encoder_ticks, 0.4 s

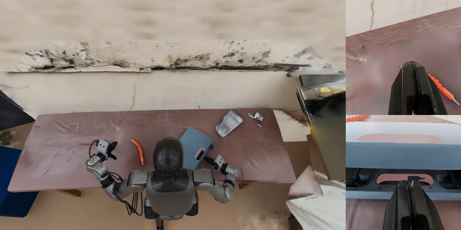R joints 2 -32 -11 35 31 -38 84, 179 -215 45, 55 80 -24, 82 -57 -1, 0. L joints -2 38 62 -25 -10 52 -84, 221 297 186, 81 -45 -38, -48 -88 2, 0. Camera -175 7 1139, 52 -2 -86, -1 -100 2
2066,1686,1918,2442,2398,1611,3000,0,2020,2480,2752,1766,1934,2643,1089,0

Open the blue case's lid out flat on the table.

2119,1659,1972,2097,2348,1853,2789,0,2020,2480,2752,1766,1934,2643,1089,0
